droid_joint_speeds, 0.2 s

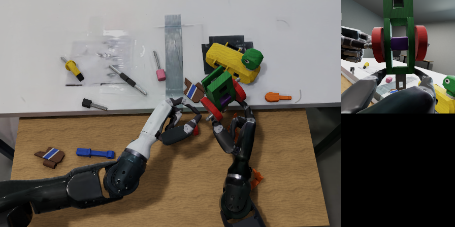R joints -17 -6 24 16 6 -15 -37, 513 -124 115, 70 67 23, 64 -74 19, 52, tips 0 95 172, 1 163 187, -13 98 116, -31 103 119, -51 105 116. L joints -49 28 -72 -4 -37 6 51, 475 -69 156, 20 -97 15, 95 23 21, 0, tips 37 99 170, 37 122 179, 37 94 119, 53 96 115, 70 102 111. Camera 126 -17 905, 42 2 -91, 4 -100 0

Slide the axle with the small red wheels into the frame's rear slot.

[0.00, 0.00, 0.00, 0.00, 0.00, 0.00, 0.00, 0.98, 0.000, 0.000, 0.000, 0.000, 0.000, 0.000, 0.000, 0.000, 0.000, 0.000, 0.000, 0.000, 0.000, 0.000, 0.000, 0.03, 0.05, -0.01, -0.07, 0.01, 0.00, 0.02, 1.00, 0.000, 0.000, 0.000, 0.000, 0.000, 0.000, 0.000, 0.000, 0.000, 0.000, 0.000, 0.000, 0.000, 0.000, 0.000]
